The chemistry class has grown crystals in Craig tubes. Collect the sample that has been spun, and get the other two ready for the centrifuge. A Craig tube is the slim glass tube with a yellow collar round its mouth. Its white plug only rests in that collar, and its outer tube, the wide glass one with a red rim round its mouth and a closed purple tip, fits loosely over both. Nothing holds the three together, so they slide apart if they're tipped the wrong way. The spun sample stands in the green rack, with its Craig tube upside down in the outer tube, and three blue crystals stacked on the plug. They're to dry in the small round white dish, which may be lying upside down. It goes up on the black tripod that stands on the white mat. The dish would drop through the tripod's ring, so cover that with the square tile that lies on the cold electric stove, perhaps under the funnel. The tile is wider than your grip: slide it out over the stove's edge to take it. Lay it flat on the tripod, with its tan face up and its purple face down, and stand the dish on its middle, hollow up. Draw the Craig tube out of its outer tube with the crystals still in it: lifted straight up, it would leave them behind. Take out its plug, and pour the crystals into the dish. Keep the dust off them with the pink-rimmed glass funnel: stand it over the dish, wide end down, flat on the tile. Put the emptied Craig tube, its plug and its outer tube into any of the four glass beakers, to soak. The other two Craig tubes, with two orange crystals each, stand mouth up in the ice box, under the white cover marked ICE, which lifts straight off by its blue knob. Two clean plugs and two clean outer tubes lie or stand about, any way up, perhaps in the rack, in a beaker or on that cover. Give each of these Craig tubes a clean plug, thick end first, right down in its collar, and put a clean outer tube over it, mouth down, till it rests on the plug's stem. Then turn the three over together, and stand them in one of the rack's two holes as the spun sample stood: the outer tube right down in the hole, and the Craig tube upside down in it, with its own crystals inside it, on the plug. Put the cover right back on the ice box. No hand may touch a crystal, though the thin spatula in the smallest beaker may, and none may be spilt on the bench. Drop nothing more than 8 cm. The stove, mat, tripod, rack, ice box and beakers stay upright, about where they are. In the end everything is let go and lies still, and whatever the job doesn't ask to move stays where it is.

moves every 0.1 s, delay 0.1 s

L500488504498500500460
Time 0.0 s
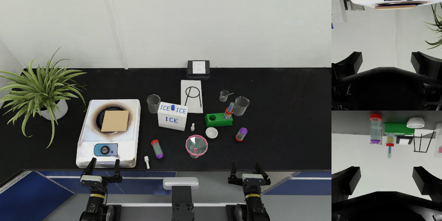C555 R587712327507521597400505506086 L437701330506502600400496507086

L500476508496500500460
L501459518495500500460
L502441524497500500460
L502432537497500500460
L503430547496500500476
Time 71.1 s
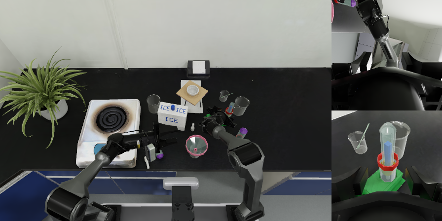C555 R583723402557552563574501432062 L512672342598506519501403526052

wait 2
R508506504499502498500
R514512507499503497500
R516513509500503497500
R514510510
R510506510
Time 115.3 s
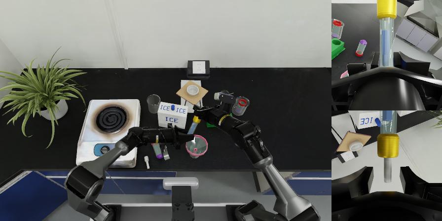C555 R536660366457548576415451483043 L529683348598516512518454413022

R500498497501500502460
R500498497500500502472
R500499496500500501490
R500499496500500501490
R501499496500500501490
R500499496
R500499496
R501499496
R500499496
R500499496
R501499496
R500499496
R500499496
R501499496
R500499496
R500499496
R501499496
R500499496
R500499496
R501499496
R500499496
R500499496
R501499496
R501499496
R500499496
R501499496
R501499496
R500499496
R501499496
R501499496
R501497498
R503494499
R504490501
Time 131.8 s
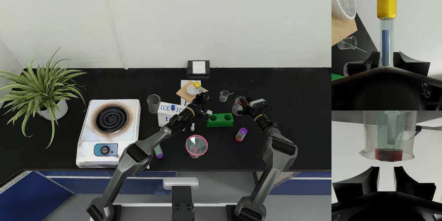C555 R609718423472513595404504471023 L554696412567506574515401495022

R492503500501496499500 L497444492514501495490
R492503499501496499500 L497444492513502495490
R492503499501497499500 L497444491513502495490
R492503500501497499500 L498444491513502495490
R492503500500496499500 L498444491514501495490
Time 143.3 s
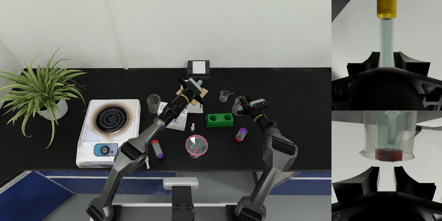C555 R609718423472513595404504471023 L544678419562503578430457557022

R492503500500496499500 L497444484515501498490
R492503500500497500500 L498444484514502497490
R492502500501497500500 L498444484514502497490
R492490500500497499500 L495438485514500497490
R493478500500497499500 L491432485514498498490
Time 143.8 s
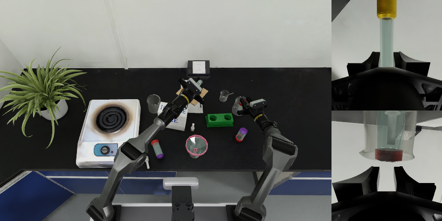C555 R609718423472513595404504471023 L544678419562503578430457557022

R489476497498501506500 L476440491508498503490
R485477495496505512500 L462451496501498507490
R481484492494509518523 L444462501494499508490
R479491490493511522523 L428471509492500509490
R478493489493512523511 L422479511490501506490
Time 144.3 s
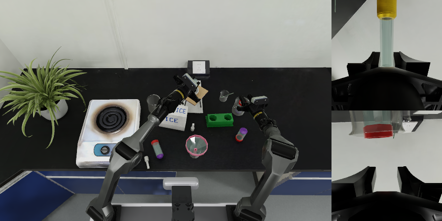C555 R606710420480514597403485482045 L532677421561521576435460564022

R477493487493512523500 L422486510488503503490
R477492486493511523500 L426491506488506498490
R475492486494510522500 L430493503488509494490
R475492485494510522500 L437493499490511490490
R474493485494509522500 L442494496491513488490
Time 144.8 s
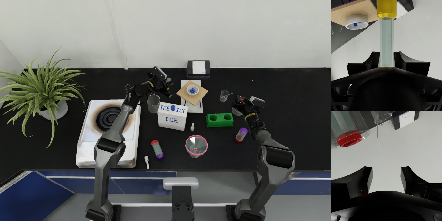C555 R599706415494519598411455503045 L504684427566537565437480575022

R475493485494508521500 L459496494494512489490
R476494486494507520500 L474497491496512490490
R477494486494506519500 L491490488500510493490
R477494486494505519500 L501484486502508495490
R476494484494504521500 L505478486504507497490
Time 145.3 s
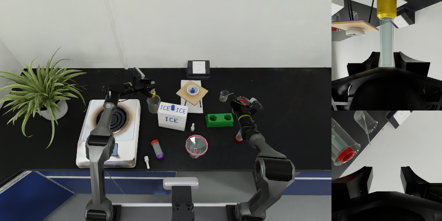C555 R591702407504528596436427524045 L486692430576535554442499582022

R475495483494504522500 L506476486504506498490
R475495482493503522500 L506477486503505499490
R474495482492502522500 L506478487503505499490
R475494480492502524500 L505477487503505499490
R476494479492502524500 L505477487503504499490
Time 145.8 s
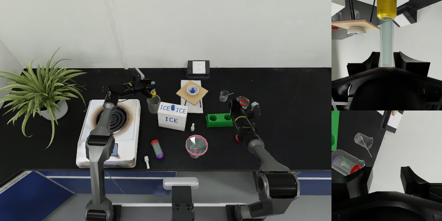C555 R583697398501537593468412535045 L487692429577534554443499582022

R476493477491503525500 L505476487503504499490
R476493477491503525500 L505476487504504499490
R475493477490503525500 L504476487504504499490
R476493478490503525500 L505476487504504499490
R476492478489503524500 L505474488504504499490
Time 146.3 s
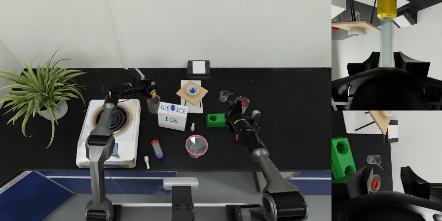C555 R574691387491545589513412546045 L487693429577535553443500582022

R477490479490503524500 L504473488504504499490
R477489480490502524500 L504473488504504499490
R478490481489502524500 L504473488504504499490
R485497490492501514500 L505473488504504499490
R493503499495500504500 L505473488504504499490
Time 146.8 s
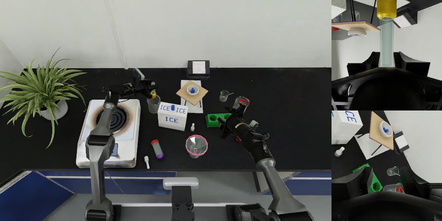C555 R564684375477550584549432554045 L487693429577535553443500582022

R498507506498499497500 L504474488504504499490
R500509509499498494500 L504474488504504499490
R500509509499498494500 L504474488504504499490
R500509509499498493500 L505474487504504499490
R501509509499498493500 L505474487504504499490
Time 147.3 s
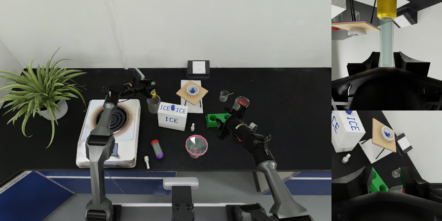C555 R563683373475550583554436554045 L487693429577535553443500582022

R501509509499498493500 L504476489504504499490
R501509509499498493500 L503479490503503499490
R501509509499498493500 L504480490503503499490
R501509509499498493500 L504479490503503499490
R501509509499498494500 L504480491503503499490
R501509509499498494500 L503480491503503499490
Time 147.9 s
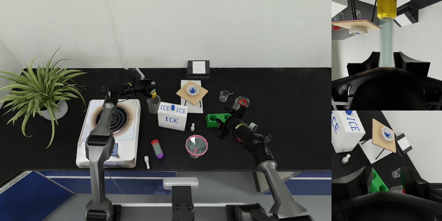C555 R563683373475549583554436554045 L487692428578534553444499583022

R501509509499498494500 L503479491503503499490
R501509509499499494500 L504479490503503499490
R501509509498499495500 L504480490503503499490
R501510509498499495500 L503480491503503499490
R501510508498499495500 L503480491503503499490
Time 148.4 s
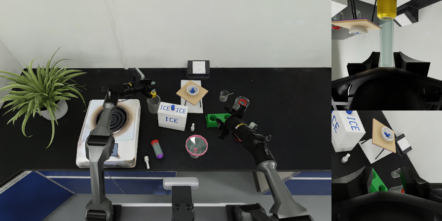C555 R563682373475549583553435554045 L487692428578534553444499583022

R501510508498499495500 L503480491503503499490
R501510508498499495500 L504480490503503499490
R501510508498499495500 L504480490503503499490
R501510508498499495500 L504480491503503499490
R501510508498499495500 L503480491503503499490
R501508506499499496500 L503480490503503499490
R500505504 L504480490503503499490
R500501502 L504480490503503499490
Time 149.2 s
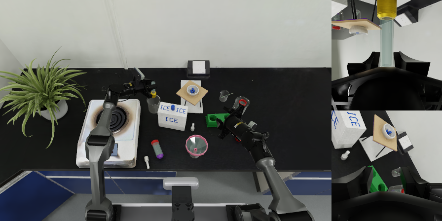C555 R563685375476552582551434556045 L487692428578534553444499583022

L504480491503503499490
L503480491503503499490
L503480490503503499490
L504480490503503499490
L504480490503503499490
L504480490503503499490
L503480491503503499490
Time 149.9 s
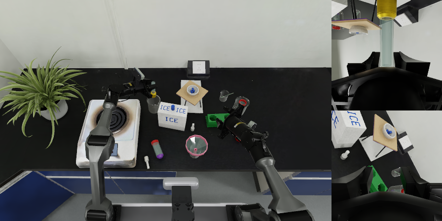C555 R563685375476552582550434556045 L487692428578534553444499583022

L503480491503503499490
L503483492502503499490
L503486493502502499490
L503486494
L502487495
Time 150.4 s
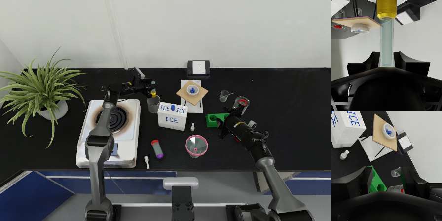C555 R563685375476552582550434556045 L487690427578534552445498584022

L502488495
L502488495
L499502498
L497517501501502499490
L497523502
L497531503
L499533502500502499490
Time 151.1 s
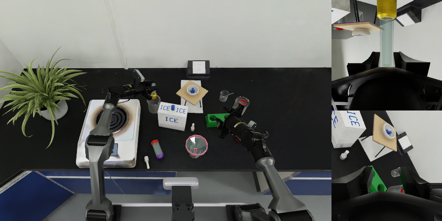C555 R563685375476552582550434556045 L487695428579533551447498584022

L501530500
L502518498
L502512497
L503509496501503499490
L503509496501503499490
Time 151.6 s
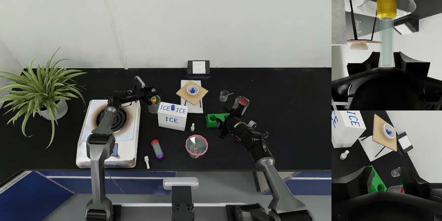C555 R563685375476552582550434556045 L486707429579533552446499584022

L503510495501503499490
L503506495500503499490
L504503495500503498490
L504502494501503498490
L504502494501504498490
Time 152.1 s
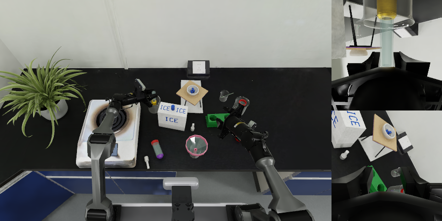C555 R563685375476552582550434556045 L486712430579533552445499584022

L504504494501504499490
L504503493500504499490
L504499493500504499490
L505496493500504498490
L505495493501504498490
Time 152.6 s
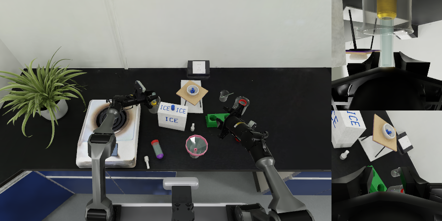C555 R563685375476552582550434556045 L486716430579533552445498584022

L504494493501504498490
L504493492501504499514
L505494492500504499512
L505494492500504499509
L505494492500504499500
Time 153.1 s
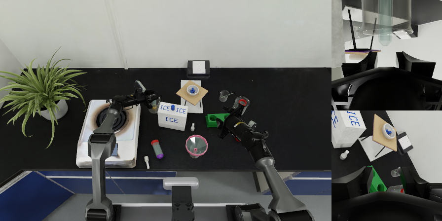C555 R563685375476552582550434556045 L486716430579533552445498584032

L505494492500504499500
L505494492500504499500
L504494492500504499500
L503495493500503499500
L502497495
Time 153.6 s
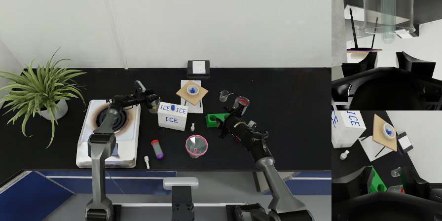C555 R563685375476552582550434556045 L487714429580532551447498585032

L502499496
L502499497
L502498497
L502498497
L502498498
L502498498
L501498498
L501498498
L501498498
L502498497
L502498497
L502498498
L501498498
L501498498
L501498498
L502498498
L501498498
L501498498
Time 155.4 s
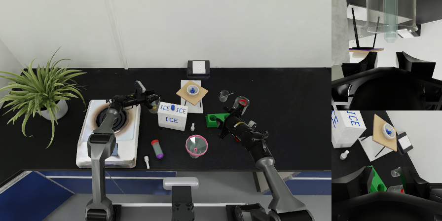C555 R563685375476552582550434556045 L487715429580532550447499585032

L501499499
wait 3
L500487499
L499474500
L506465482498505503500
L512462464496510506500
L519477444491514510500
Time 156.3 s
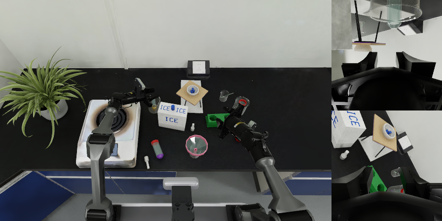C555 R563685375476552582550434556045 L488705425582534546451499587032

L524495432486515513500
L530510427480512515500
L533516428478508515500
L534516431477500516500
L535517434478495517500
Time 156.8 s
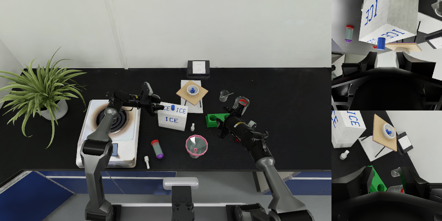C555 R563685375476552582550434556045 L497700398581554524465511593032

L539519442483488519500
L542522450488483521500
L543524461494478521500
L544524468498477521500
L540524477503476520500
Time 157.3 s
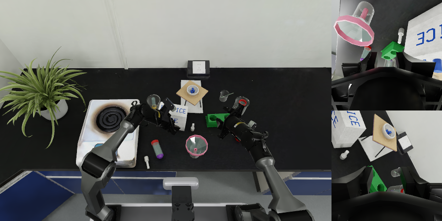C555 R563685375476552582550434556045 L516704367557580518446519582032

L537523483507475519500
L527520497509480513500
L520520507509485508500
L511517514508493505500
L507512518508497503500
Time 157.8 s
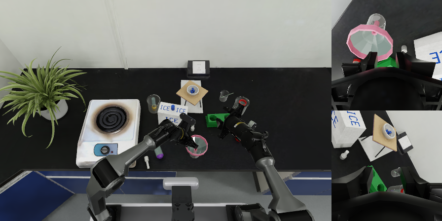C555 R563685375476552582550434556045 L525711357534589529424508565032

L506507518509501502500
L507505517509502502500
L507505517509502502500
L507505517509502502500
L507506517509502502500
L506506517509502502500
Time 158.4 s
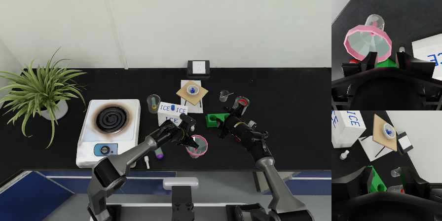C555 R563685375476552582550434556045 L525711357534590529424508565032

L507506517508502502500
L507506517508502502500
L507506517508502501500
L506507517509502501500
L506507517509502502500
L506507517509502502500
L506507517509502501500
L506507516509502501500
L506507517509502501500
L506506517509502501500
L507505517509502501500
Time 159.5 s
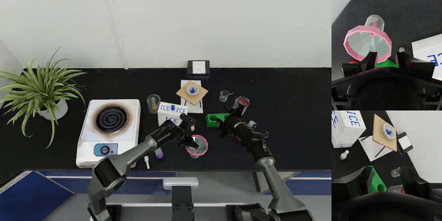C555 R563685375476552582550434556045 L525711357533590529424507565032

L506506517509502501500
L506506517509502501500
L506506517509502501500
L506506517509502501500
L506505517509502501500
L506505515508502501500
L505504511506501501500
L504502509505501501500
L504501509505501500500
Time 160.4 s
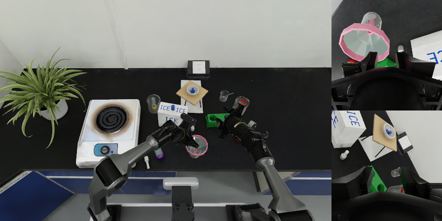C555 R563685375476552582550434556045 L526712359533589532424505565032

L504501509505501500500
L504500509505501500500
L504500509505501500500
L504500509505501500500
L504500509505501500500
L504500509505501500500
L504500507504501500500
L503499504
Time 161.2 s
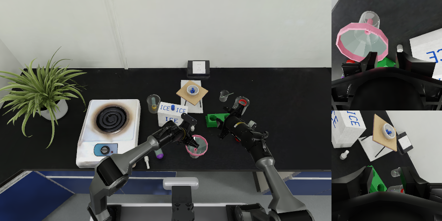C555 R563685375476552582550434556045 L526713360532589533425503566032

L502498502
L502497502
L502497502
L502497502
L502497502
L501498502
L501497502
L501498501
L504507504
L506516507502500498500
L506521507
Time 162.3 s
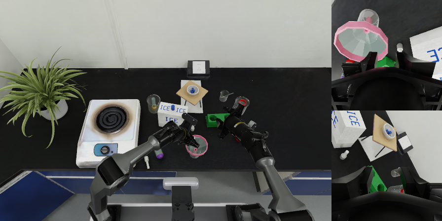C555 R563685375476552582550434556045 L528715362533588535425502566032

L505522506
L503518505
L502514504
L500508502
L499504501
